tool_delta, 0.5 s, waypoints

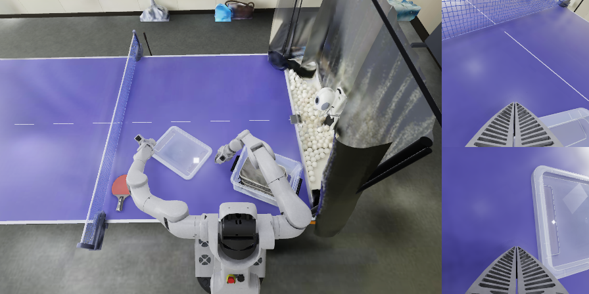R -54 1464 670, -44 90 4, -72 -38 59, 0. L -542 1459 827, -24 76 61, 71 -29 64, 0. Camera 1517, -1 88 47, 100 2 0

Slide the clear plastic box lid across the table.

R505499503500501501500 L498499501500500500500
